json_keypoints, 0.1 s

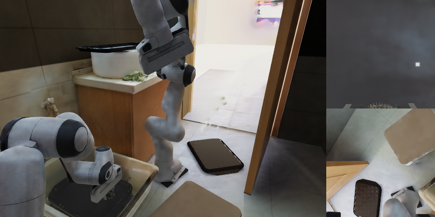R -141 -180 724, -28 -30 -91, 67 62 -41, 66. L 174 -84 61, -1 3 -100, 0 -100 -3, 29. Camera -418 477 864, 40 -83 -38, -90 -44 0
{"right": {"points": [-108.1, -143.8, 833.7, -170.2, -206.4, 741.6, -112.1, -153.0, 706.6]}, "left": {"points": [175.0, -87.2, 181.3, 174.4, -108.7, 60.7, 174.2, -59.5, 62.0]}}

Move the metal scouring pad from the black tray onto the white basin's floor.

{"right": {"points": [-75.7, -165.0, 801.1, -138.9, -210.8, 700.3, -72.5, -162.8, 673.7]}, "left": {"points": [136.5, -74.6, 192.3, 136.2, -94.9, 72.2, 136.1, -52.9, 72.4]}}
